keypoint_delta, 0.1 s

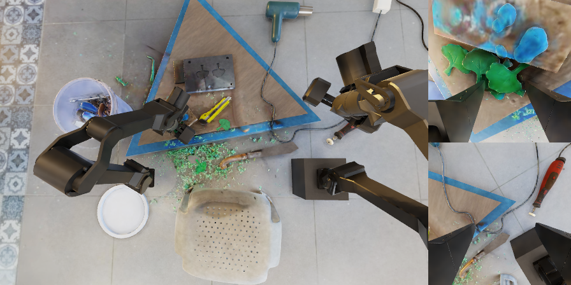R 305 546 154, 13 97 20, 86 -1 -50, 86. L -202 730 146, -16 98 11, 79 19 -58, 58. Camera 796, -5 99 10, 100 5 0

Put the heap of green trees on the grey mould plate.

R500500500 L500500500496499502504501497
